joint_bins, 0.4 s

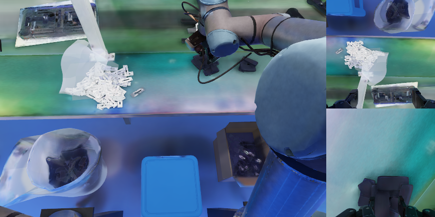R joints 95 -63 100 -131 -98 63, 616 -174 61, 9 -14 -99, 84 54 0, 41. L joints 73 -125 112 -102 -82 -16, 375 377 416, 46 -1 -89, -1 100 -1, 88. Camera 86 26 738, 41 -2 -91, -3 -100 1

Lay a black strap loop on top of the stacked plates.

128 128 128 128 128 129 117 128 128 128 128 128 128 255
